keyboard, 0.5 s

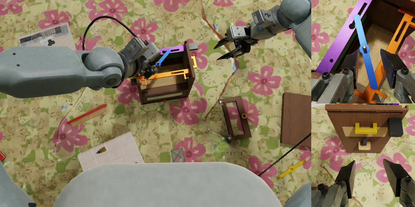R 216 935 428, -58 81 -9, -22 -5 97, 41. L 1 916 380, 43 82 37, 63 2 -78, 29. Camera 1200, 0 97 26, 100 0 0

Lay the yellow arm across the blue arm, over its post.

R> d39 f11 s40 i3 q3 l6 L> a5 r5 s17 i4 e10 l2
